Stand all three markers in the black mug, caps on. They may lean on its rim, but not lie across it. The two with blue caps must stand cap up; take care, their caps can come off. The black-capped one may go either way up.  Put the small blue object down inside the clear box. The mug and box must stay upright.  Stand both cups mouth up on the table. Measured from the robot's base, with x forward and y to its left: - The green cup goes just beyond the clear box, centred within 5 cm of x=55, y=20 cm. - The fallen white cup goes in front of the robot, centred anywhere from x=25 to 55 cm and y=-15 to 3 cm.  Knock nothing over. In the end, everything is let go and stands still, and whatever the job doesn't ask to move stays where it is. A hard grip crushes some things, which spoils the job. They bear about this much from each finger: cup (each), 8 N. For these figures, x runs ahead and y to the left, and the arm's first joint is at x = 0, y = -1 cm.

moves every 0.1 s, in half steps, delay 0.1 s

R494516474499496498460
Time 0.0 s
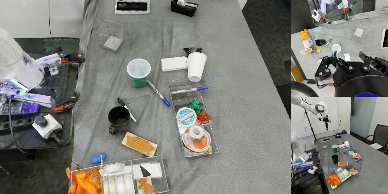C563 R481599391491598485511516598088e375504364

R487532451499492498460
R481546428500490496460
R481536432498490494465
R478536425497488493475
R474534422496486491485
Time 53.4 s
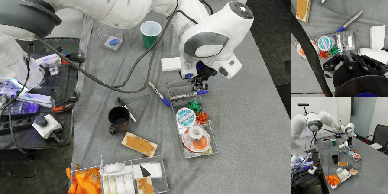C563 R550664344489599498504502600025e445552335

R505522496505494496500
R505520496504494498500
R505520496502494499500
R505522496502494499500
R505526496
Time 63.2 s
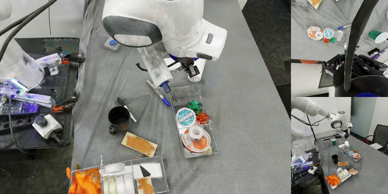C563 R530619336527592528461484591013e402517325

R390504465494480481490
R393512466496478480490
R408514471497480482490
R408520466501480480490
R411522472505478476490
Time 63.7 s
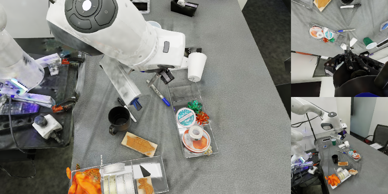C563 R513616329535587534446490583013e384511327

R416518480509478475490
R414518481513476473490
R415518483512474471490
R416518485512474471490
R423534486509476475490
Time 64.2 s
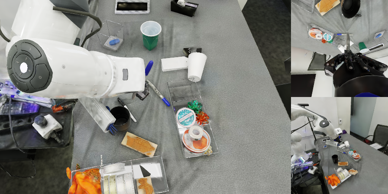C563 R498621321542580544434494575013e367517315

R428550488509480479490
R433562489508480482490
R448576493504486488490e461558447
R461584494501490493490
R475576497498494496490
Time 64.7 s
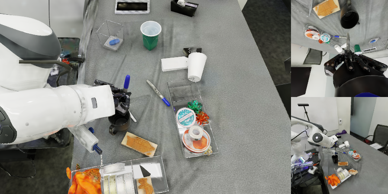C563 R485631317546572552426498568013e355527305

R482582499
R484586498
R485578495494496500490
R482582494
R482584492
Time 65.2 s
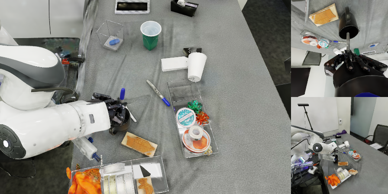C563 R482646316547570554426498567013e355535297

R484574492
R487570490
R489566489
R494554490
R494540492
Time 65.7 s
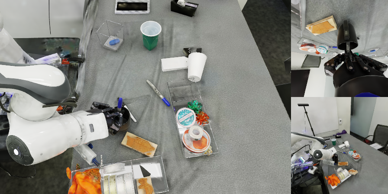C563 R478659314547570554426498567013e358540292

R498522494496498502514
R498510496496498502510
R498506496494496502510
R498504496494496502500
R497506499494496502500
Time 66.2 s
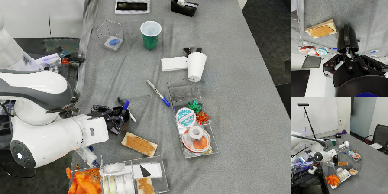C563 R478663314547570554426498567023e359543290

R497506499494496502500
R496506500
R497504497
R497502497
R497502497
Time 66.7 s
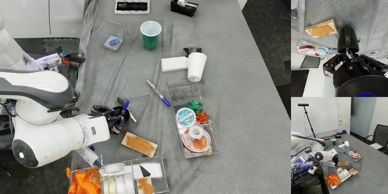C563 R478663314546571554425499566023e359543290

R495500498
R483482485
R473464472
R467426466
R460394467
R459370474503500503506
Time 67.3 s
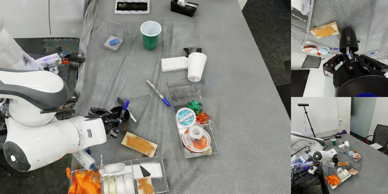C563 R477659309547572552425501566023e356540293

R460362482503500503506
R467358494503500503505e428446583
R473358502e436456580
R480400508
R484440509
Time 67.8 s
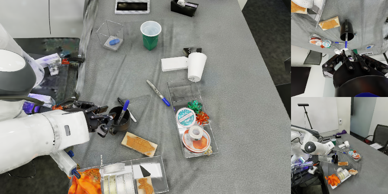C563 R473634304546572551425501566029e344531305

R489472509
R492482507506500500500
R493482505
R496482502
R497486497
